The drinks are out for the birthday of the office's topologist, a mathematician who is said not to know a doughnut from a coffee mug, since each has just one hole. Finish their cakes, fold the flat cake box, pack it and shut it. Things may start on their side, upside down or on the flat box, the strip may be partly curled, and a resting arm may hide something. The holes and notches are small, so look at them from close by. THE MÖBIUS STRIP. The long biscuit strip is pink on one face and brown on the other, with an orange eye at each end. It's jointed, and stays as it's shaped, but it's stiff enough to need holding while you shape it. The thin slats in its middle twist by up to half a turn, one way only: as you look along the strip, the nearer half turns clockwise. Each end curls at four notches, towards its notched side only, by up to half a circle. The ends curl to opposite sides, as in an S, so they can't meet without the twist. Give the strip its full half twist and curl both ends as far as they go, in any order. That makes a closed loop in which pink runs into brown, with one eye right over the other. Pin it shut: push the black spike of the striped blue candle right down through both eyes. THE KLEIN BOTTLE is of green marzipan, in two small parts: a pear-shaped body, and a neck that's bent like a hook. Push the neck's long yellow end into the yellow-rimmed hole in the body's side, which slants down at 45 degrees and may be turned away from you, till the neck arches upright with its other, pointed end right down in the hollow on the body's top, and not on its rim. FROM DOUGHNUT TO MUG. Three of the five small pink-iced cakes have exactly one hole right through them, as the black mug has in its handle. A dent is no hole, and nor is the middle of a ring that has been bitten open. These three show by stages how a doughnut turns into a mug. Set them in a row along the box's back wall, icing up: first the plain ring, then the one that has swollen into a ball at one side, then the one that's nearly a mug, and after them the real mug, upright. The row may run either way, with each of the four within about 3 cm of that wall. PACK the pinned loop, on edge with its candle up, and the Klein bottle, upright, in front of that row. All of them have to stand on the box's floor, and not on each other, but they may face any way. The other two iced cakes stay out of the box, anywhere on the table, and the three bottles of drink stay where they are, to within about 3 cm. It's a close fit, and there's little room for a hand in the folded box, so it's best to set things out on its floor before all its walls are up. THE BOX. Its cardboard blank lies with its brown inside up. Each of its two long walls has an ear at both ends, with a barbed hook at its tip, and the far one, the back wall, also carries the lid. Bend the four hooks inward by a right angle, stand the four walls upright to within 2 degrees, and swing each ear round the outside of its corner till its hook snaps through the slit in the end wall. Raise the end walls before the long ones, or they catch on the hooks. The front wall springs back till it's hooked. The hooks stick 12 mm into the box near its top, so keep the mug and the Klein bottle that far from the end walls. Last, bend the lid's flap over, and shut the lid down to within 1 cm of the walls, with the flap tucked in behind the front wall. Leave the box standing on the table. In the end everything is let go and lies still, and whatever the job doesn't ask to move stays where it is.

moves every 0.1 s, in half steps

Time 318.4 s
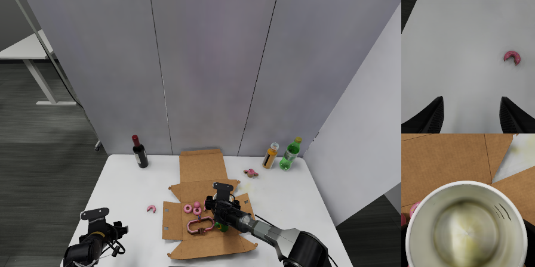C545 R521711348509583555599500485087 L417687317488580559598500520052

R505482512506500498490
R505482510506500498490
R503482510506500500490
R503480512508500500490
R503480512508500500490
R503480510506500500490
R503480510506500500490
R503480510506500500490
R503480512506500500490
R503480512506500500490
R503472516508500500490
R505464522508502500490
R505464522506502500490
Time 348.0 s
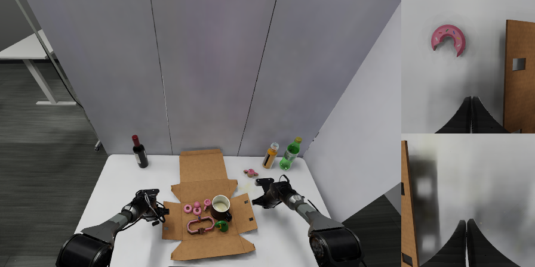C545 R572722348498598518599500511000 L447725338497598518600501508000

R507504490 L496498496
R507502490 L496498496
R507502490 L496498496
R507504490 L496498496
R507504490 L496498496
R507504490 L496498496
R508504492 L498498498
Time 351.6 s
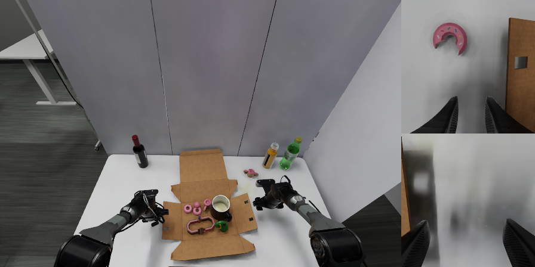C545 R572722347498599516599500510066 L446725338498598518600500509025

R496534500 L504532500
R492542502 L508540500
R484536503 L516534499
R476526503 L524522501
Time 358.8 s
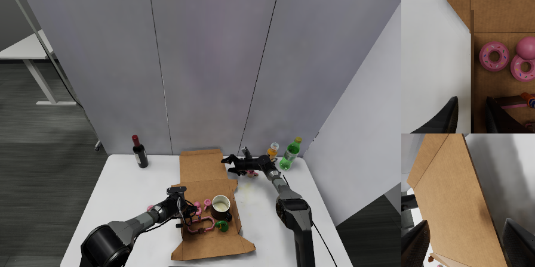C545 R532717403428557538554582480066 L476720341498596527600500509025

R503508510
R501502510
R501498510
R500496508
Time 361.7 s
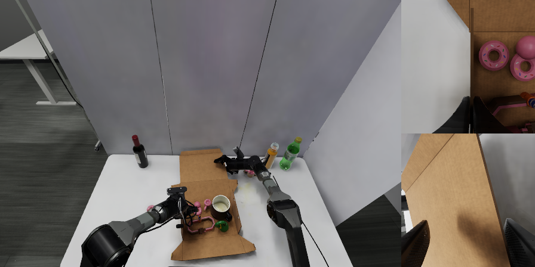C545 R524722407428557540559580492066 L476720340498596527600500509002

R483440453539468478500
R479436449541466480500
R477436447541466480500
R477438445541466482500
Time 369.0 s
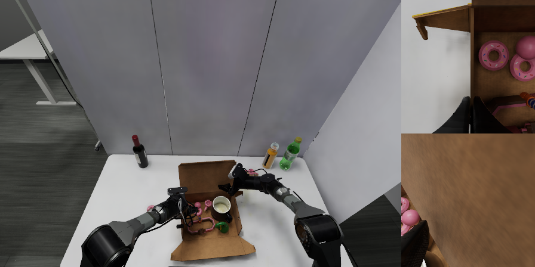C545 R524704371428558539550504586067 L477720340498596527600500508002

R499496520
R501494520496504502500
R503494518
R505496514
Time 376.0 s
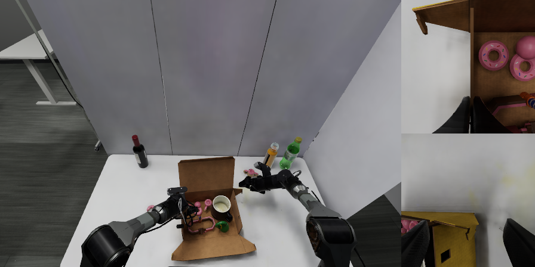C545 R553712366447579532583555504067 L477720340498596527600500509002

R546526469500508472500
R556528467502510466500
R547522473502510472500
R555518479506510468500
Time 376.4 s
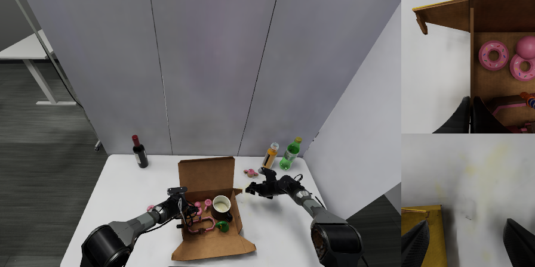C545 R561715362462586535591541499067 L477720340498596527600500509002

R563514480512510463500
R571508486518508459500
R572502492524506457500
R562488502528502460500
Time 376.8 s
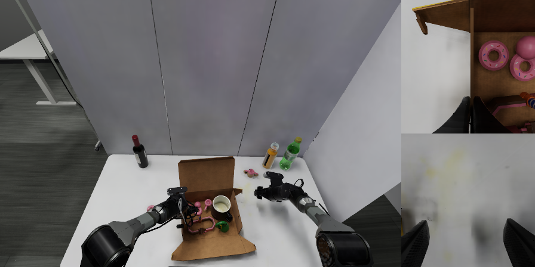C545 R573716360484588544598519498067 L477720340498596527600500509002

R553480511532498462500
R537470520536492466500
R526462527540488470500
R508456534541482476500
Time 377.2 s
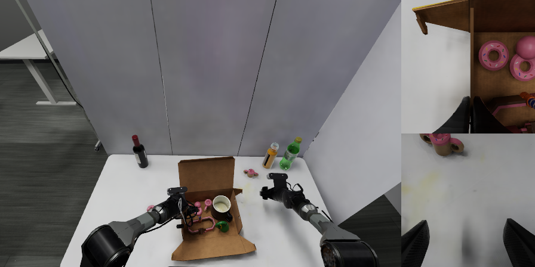C545 R581712363498580560600500503067 L477720340498596527600500509002

R494454536541478480500
R474454538541472486500
R458454536539468488500
R442458535536464494500
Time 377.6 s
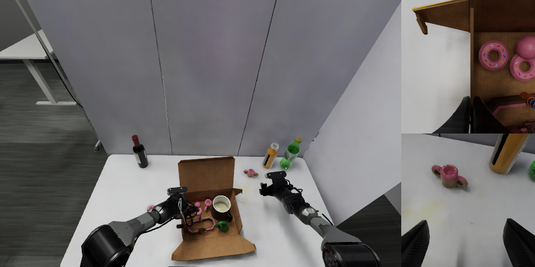C545 R578705369495565576598489515067 L477720340498596527600500509002

R432460532532458498500
R417470525526454503500
R409482517520452505500
R410492511514454505500
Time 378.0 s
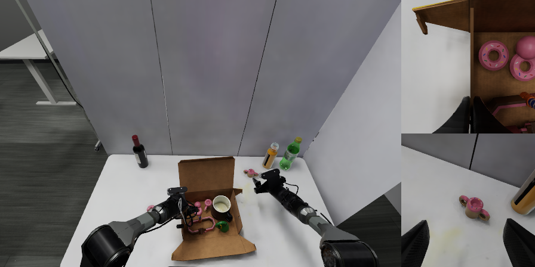C545 R568700373477553582592485536067 L477720340498596527600500509002

R420494507510458507500
R430496502506464506500
R450500501504476504500
R458502498500480504500
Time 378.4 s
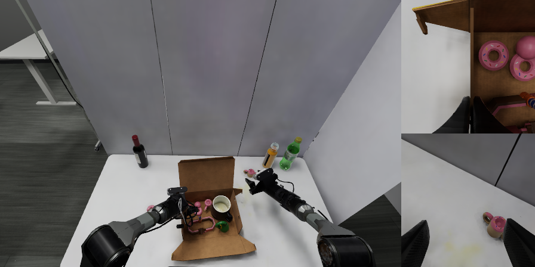C545 R559699374462549578585485550067 L477720340498596527600500509002

R462504498500482504500
R462506496498482504500
R464506496500484504500
R466504496498486504500
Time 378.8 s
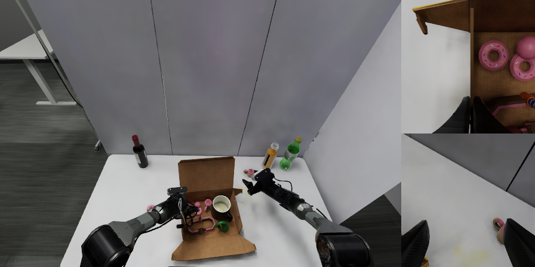C545 R555699374456549575581486557067 L477720340498596527600500509002

R468504496500484504500
R468504496498484504500
R472506496498486504500
R480504497498492504500
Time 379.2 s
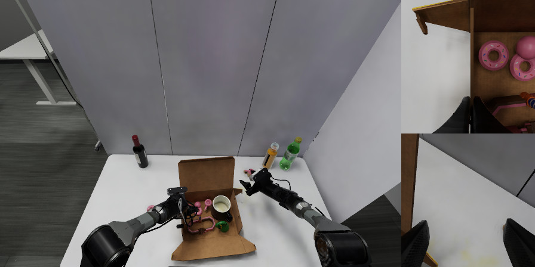C545 R552700373450548572577486562067 L477720340498596527600500509002

R486504499
R488504501
R490504501
R490504501
R490502499
R490502499
R490502499
R490502499
R490502499
R490502499
R490502499
R490502499
R464508494498482504500
R439514487494466506500
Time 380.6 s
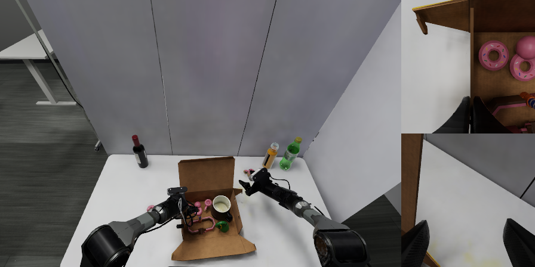C545 R549700374447548570575488565067 L477720340498596527600500509002

R425522482492456504500
R423526478490454505500
R429522480490462503500
R433518484492472502500
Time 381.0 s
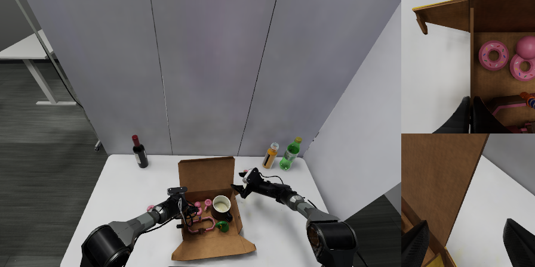C545 R539703371432550554558492581067 L477720340498596527600500509002

R439512485496482500500
R445508485498490500500
R459506482502492498500
R473506480504496496500
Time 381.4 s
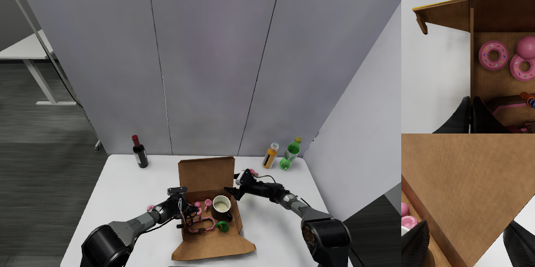C545 R530704369428550548552492585067 L477720340498596527600500509002

R487508475506496494500
R494506466508496494500
R496502462508498496500
R492502456506496498500
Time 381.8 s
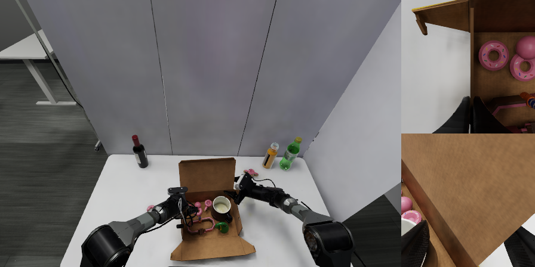C545 R531705365430550550552488585067 L477719340498596527600501507002

R488500461
R484500465 L500500500500494498498
R485500479 L500500500500494498498
R485500491 L500500500500494498498
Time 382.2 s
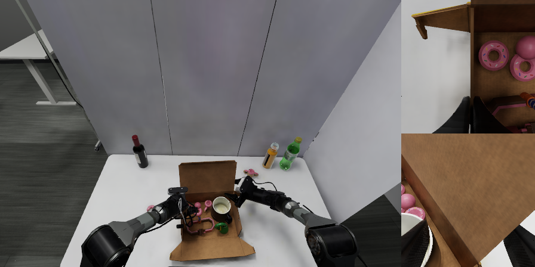C545 R531705363430550551552487584067 L477720340497596527600501506002

R490500505 L502500500500494498498
R493498518 L502500500500494498498
R507498524 L502500500500494498498
R521500525 L500500500500494496498
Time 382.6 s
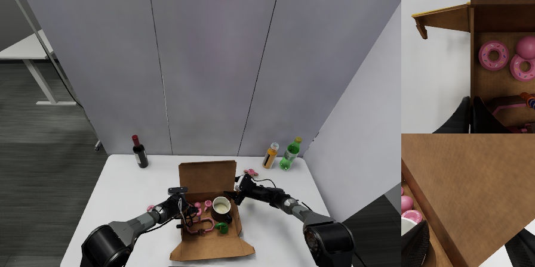C545 R531704365428550549549485586067 L477720340497596527600501506002

R521504515 L500500500500494496498
R525506509
R524504503
R526504503
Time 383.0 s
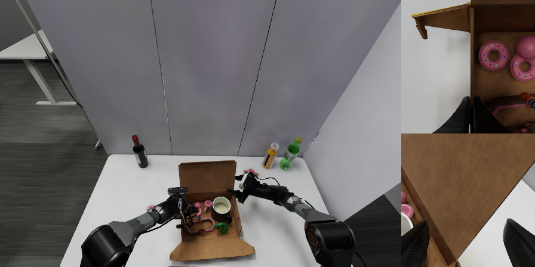C545 R535705367428550549549486586067 L477720340497596527600501506002

R524504503
R514504501
R512504499
R512504499
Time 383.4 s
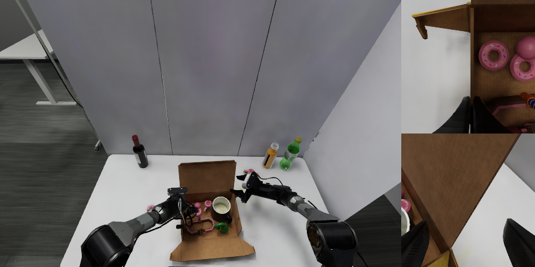C545 R538705367428550549549486586067 L477720340497596527600501507002

R516504501
R518504501
R512504499
R506502500
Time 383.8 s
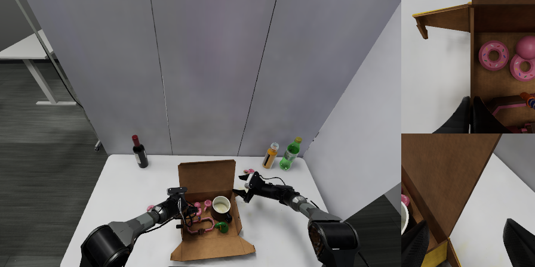C545 R540705367428550549549486586067 L476720340498596527600500508002

hold
hold
hold
R510498507500504500467
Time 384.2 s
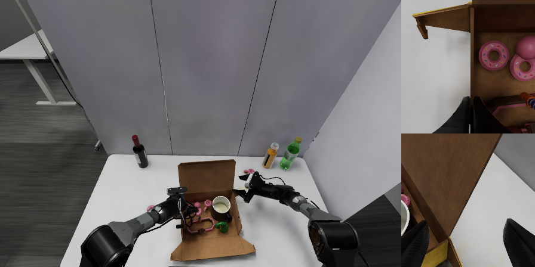C545 R540705367428550549549486586060 L476720340498596527600500508002

R519492515502508500467
R528486530506516500481
R534482542510522499500
R543478558512532499500
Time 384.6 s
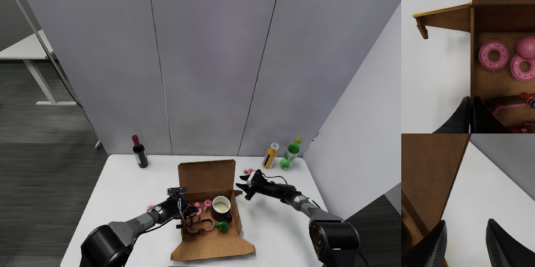C545 R544703371432548555555485582035 L476720340498596527600500508002

R552476565514538497500
R562478571514542497500
R568478570512546495500
R553486551508534496500
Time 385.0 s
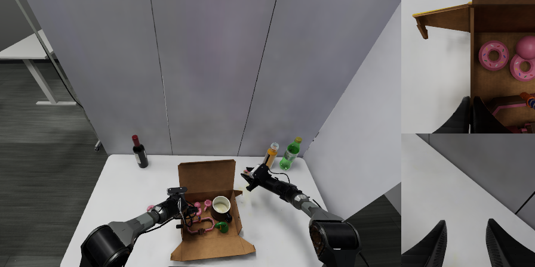C545 R552699382446544571571479567035 L476720340498596527600500508002

R559492547504536496500
R565496546502540496500
R554498535502532496500
R560504533498536498500
